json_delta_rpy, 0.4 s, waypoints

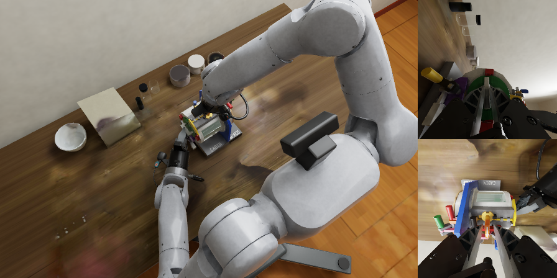R 397 0 233, 27 1 -96, -3 100 0, 19. L 420 79 132, 75 -67 -5, 6 -1 100, 9. Camera -34 286 1134, 35 -23 -91, -56 -83 0

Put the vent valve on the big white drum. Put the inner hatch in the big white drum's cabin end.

{"right": {"position": {"x": -0.1, "y": 0.0, "z": -0.3}, "rotation": {"roll": 0.1, "pitch": 0.0, "yaw": 0.0}, "grip": 0.22}, "left": {"position": {"x": -1.6, "y": -2.9, "z": 1.5}, "rotation": {"roll": -0.4, "pitch": -5.0, "yaw": -0.2}, "grip": 0.00}}
